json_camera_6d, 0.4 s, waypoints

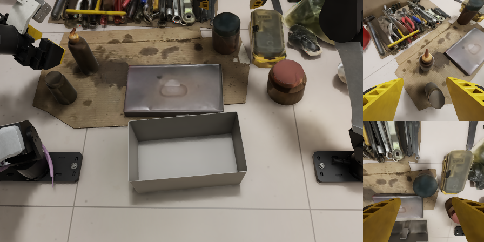R 111 -270 767, 3 36 93, 100 0 -4, 94. L -297 -173 740, 48 -13 87, 77 53 -35, 80. Camera 707, -5 -47 -88
{"right": {"position": [0.111, -0.270, 0.767], "rotation": [0.018, -0.931, 0.364, 0.999, 0.004, -0.038], "gripper": 0.094}, "left": {"position": [-0.297, -0.173, 0.740], "rotation": [0.419, -0.835, -0.355, 0.772, 0.534, -0.345], "gripper": 0.080}}

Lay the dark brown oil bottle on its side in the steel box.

{"right": {"position": [0.110, -0.268, 0.768], "rotation": [0.020, -0.928, 0.371, 0.999, 0.007, -0.037], "gripper": 0.094}, "left": {"position": [-0.296, -0.166, 0.739], "rotation": [0.428, -0.825, -0.368, 0.755, 0.550, -0.357], "gripper": 0.080}}
